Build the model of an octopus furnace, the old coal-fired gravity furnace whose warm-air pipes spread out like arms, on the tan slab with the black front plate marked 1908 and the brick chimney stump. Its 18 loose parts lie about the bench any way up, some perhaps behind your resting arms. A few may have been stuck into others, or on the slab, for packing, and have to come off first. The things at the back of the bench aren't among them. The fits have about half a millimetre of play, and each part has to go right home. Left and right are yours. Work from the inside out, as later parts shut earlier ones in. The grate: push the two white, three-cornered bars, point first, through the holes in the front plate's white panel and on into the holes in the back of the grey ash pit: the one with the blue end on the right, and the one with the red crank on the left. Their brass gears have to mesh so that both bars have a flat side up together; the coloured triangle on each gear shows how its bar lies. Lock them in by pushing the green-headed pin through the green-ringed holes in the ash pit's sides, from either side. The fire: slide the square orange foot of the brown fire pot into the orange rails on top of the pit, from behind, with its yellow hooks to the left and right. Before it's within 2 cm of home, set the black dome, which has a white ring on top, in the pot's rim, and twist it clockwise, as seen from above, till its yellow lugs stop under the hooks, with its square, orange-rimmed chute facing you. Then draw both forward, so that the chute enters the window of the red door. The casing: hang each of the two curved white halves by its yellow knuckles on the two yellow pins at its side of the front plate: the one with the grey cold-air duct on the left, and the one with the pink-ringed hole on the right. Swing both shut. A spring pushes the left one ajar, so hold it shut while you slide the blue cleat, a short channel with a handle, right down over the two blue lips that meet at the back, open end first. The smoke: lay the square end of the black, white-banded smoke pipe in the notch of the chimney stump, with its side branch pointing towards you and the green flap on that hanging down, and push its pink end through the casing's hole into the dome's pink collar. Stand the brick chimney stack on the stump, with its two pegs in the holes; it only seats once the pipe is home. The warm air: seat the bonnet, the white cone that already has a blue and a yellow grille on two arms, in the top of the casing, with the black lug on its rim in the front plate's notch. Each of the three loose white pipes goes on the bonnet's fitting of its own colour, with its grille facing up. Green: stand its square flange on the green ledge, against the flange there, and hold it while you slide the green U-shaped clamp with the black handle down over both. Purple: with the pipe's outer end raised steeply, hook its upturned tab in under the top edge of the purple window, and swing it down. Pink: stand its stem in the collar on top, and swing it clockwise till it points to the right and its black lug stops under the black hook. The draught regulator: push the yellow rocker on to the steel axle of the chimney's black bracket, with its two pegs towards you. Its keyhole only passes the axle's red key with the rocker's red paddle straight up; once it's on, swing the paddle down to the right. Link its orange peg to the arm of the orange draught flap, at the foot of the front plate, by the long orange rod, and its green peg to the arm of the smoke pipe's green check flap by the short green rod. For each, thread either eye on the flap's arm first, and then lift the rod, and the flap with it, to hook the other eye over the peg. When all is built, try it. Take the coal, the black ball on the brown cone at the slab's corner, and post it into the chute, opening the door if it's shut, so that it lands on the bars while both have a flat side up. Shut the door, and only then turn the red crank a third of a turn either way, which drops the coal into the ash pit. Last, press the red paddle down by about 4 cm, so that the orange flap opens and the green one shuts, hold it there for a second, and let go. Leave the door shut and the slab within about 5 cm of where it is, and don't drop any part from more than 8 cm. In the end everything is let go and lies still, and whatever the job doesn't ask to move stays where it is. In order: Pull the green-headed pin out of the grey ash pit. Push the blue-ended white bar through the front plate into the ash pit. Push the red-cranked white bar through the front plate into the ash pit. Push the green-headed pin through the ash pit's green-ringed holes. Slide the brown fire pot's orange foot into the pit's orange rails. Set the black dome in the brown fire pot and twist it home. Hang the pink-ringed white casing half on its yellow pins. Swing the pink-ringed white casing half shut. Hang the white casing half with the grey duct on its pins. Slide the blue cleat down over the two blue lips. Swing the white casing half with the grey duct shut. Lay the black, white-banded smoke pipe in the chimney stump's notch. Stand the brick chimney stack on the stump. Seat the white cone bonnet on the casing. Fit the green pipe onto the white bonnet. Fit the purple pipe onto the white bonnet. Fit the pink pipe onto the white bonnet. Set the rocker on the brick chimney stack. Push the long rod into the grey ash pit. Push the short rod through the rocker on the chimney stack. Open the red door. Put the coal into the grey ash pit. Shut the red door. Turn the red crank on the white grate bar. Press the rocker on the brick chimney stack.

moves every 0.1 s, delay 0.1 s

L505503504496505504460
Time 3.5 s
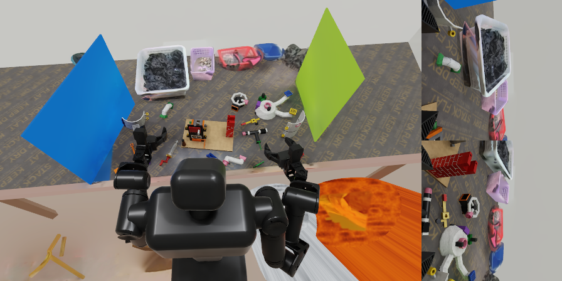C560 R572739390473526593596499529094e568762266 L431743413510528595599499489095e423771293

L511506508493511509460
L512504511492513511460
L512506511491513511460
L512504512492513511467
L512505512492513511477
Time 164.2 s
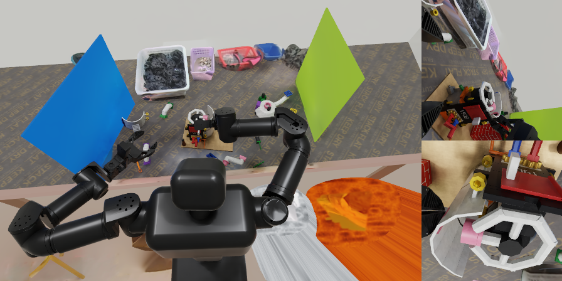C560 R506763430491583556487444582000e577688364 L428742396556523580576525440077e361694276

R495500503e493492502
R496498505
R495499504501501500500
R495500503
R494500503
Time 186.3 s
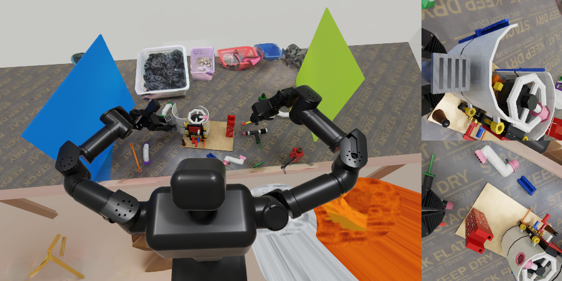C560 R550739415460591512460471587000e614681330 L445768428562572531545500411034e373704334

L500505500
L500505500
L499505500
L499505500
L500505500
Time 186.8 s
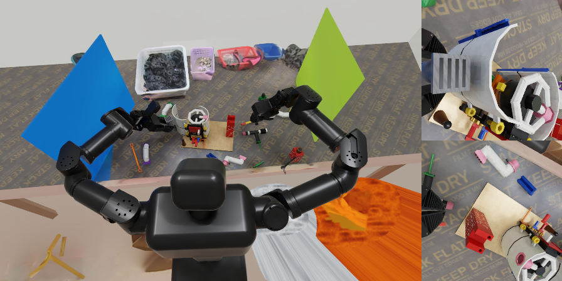C560 R550739415460591512460471587000e614681330 L445770428563572531545500411034e373704334

L499506500
L499507500
L499508500
L499508500
L499507500
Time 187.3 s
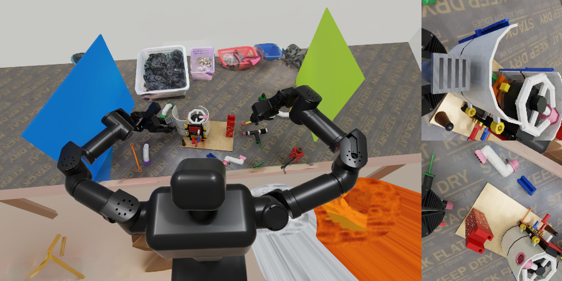C560 R550739415460591512460471587000e614681330 L445772428563572531545500410034e373705334

L499506500
L499504500
L499502500
L499502500
L499502500
L499502500
L499502500
L499502500
L500500500
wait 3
L500500500500500500514
L500500500500500500512
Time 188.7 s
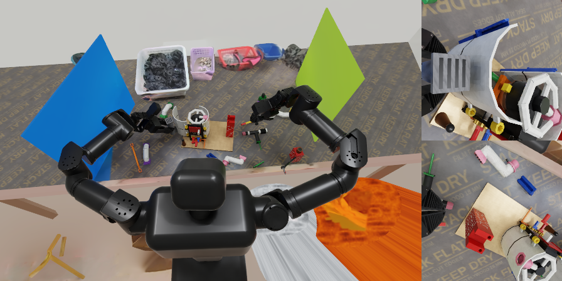C560 R550739415460591512460471587000e614681330 L445774428563571531545500410034e373706334

L500500500500500500510
hold
hold
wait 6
L496495498
L492491495
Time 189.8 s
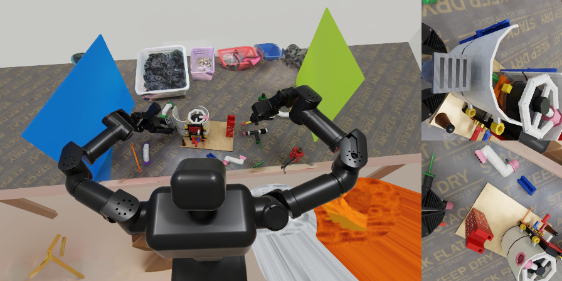C560 R550739415460591512460471587000e614681330 L445773428563572531545500410045e373705334

L488487495
L489486495
L489486496
L489486495
R488508495499505498527 L493491498
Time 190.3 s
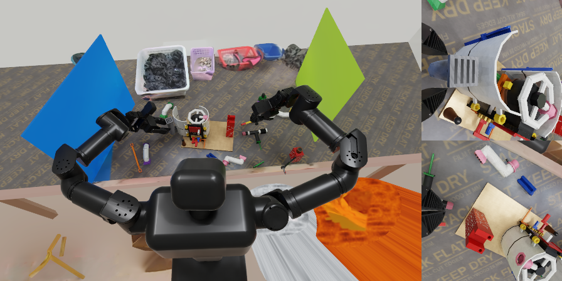C560 R550739415460591512460471587000e613681331 L440768425563572530544499410045e370703331

R477516490497511496527 L498495500
R474515487496508496523
R473515487496508496509
R472518488496511495500
R475516487497508496500
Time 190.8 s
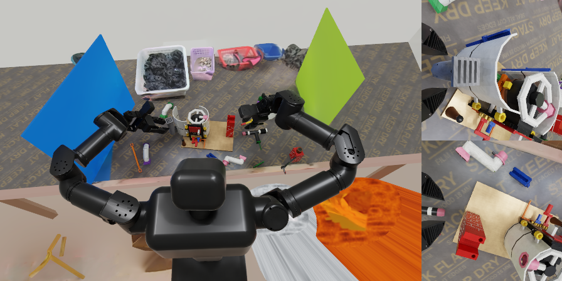C560 R539747411469594514477479595026e610678335 L439767425563572531545499410045e370703329

R475515488497508496500
R473518488496510495500
R474516487496507495500
R475516488496508496500
R473518488496511496500
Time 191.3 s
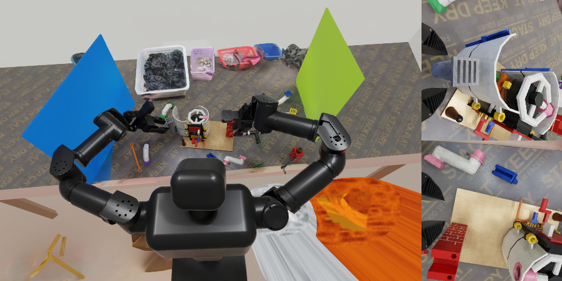C560 R528754407477597512491485598026e601675345 L439767425563572531545500410045e370703329

R475515489497509496500
R475515490497509496500
R473517489496511495500
R475515489496508496500
R475515491497509497500
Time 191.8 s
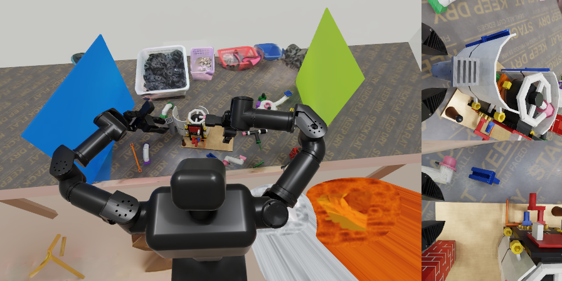C560 R515763401488599509510492599026e584678358 L439767425563572531545500410045e370703329

R473518490496512496500
R474516488496509497500e462501514
R474515490496509497500e462492510
R480514495497511495500
R479516492497510495500
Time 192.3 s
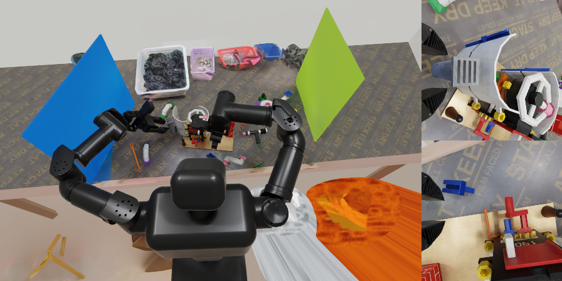C560 R503770396494600505526497596026e568680366 L439767425563572531545500410045e370703329

R489510496498505497500e478492502
R491508497498504498500e481487500
R492506499499505497500
R490508496499504497500
R492507497499504498500
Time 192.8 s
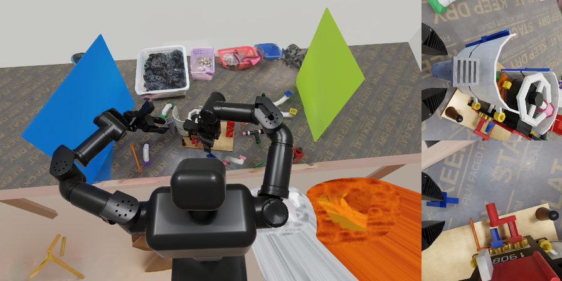C560 R496775394500600501537499593026e555679368 L439767425563572531545500410045e370703329

R493506497499503499500
R495505498499502499500e490495499
R495504497499502499500e490495499
R496503498500502499500
R495504498500502499500
